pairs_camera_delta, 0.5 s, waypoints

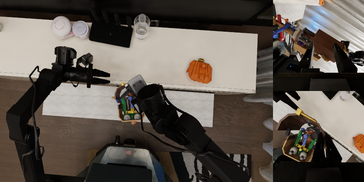R 18 -7 591, -31 -49 82, 85 -53 0, 4. L -115 -48 687, 96 12 23, 26 -47 -84, 45. Camera 870, -1 -5 -100

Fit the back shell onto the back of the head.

R: position x=+3 y=+17 z=-5 rotation rx=+0.5 ry=-0.5 rz=-0.4 grip=-4 | L: position x=+0 y=+0 z=+0 grip=+1
